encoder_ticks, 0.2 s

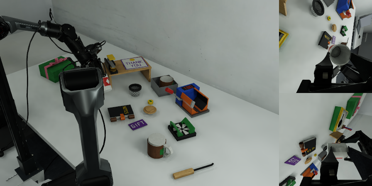R joints 59 93 -56 -71 18 -30, 273 53 162, 62 52 -59, 17 64 75, 48. L joints -13 91 -66 -47 56 8, 323 84 172, 16 -66 -73, -3 -74 67, 62. Camera -274 -748 738, 60 59 -54, 70 -71 -1
2723,3101,1413,1238,2247,1712,48,1899,3086,1296,1508,2681,2134,62

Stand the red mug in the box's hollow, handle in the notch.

2725,3099,1410,1236,2246,1707,5,1896,3087,1298,1505,2670,2140,21
